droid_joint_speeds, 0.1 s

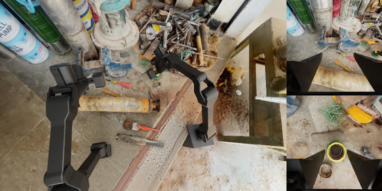R joints 24 129 109 -50 0 0, 474 -97 55, 31 14 -94, 41 -91 0, 61. L joints 0 70 73 -43 0 0, 355 305 279, 77 0 -64, 0 -100 1, 86. Camera 37 90 766, 35 -8 -93, -15 -99 3

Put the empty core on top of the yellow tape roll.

[0.00, -0.01, 0.12, -0.13, 0.00, 0.00, 0.30, 0.00, 0.00, 0.00, 0.00, 0.00, 0.00, 0.00]
